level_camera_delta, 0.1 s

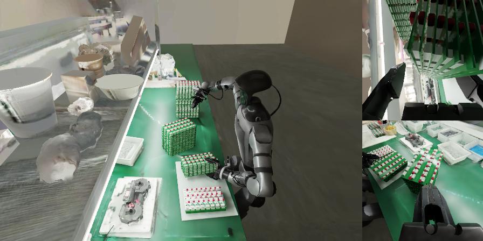R 67 593 1114, -54 48 -69, -78 1 62, 0. L 122 753 764, -78 12 61, 3 99 -14, 80. Camera 821, -1 53 85, 100 1 0

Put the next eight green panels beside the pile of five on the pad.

R500500500500500500500 L521514482495499482499
